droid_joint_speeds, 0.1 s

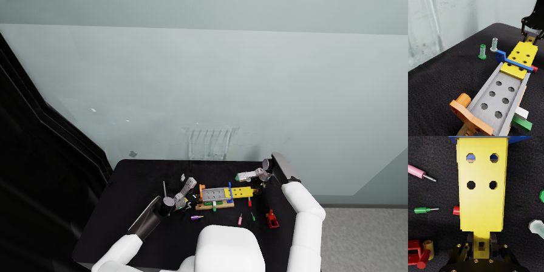R joints 93 22 -127 -38 41 -4 69, 562 -235 104, -3 18 -98, 99 17 0, 24. L joints -21 45 37 -101 -40 34 -13, 497 100 102, 57 -58 -58, -72 -70 -1, 0. Camera -79 65 1197, 70 2 -71, 5 -100 3

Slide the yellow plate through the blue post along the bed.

[0.03, -0.01, 0.00, -0.09, 0.00, 0.08, -0.03, 1.00, 0.00, 0.00, 0.00, 0.00, 0.00, 0.00, 0.00, 1.00]
